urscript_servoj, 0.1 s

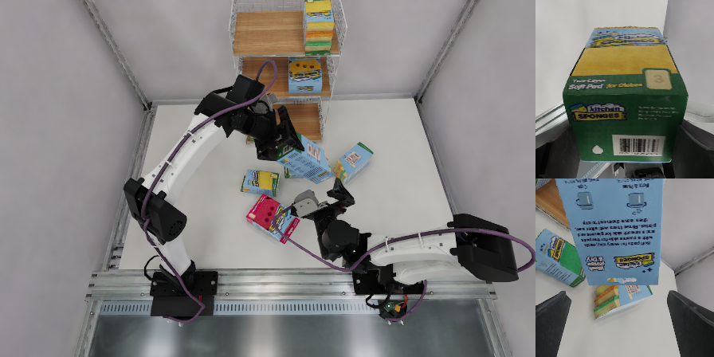R joints 77 66 19 51 70 -46, 214 -111 217, 99 14 1, 10 -75 65, 86. L joints -34 102 111 -62 33 -48, 283 -20 297, 12 -72 -68, 1 -69 73, 67. Camera -158 15 939, 49 3 -87, 0 -100 -4
servoj([1.3514, 1.1439, 0.3397, 0.8854, 1.2138, -0.8102]) # right
rq_move(1) # right
servoj([-0.6001, 1.7877, 1.9397, -1.0776, 0.5675, -0.8436]) # left
rq_move(56) # left

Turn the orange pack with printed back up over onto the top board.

servoj([1.3242, 1.0465, 0.4977, 0.2116, 1.3281, -0.2023]) # right
rq_move(0) # right
servoj([-0.6929, 1.6296, 1.8350, -1.0052, 0.2518, -0.8690]) # left
rq_move(174) # left
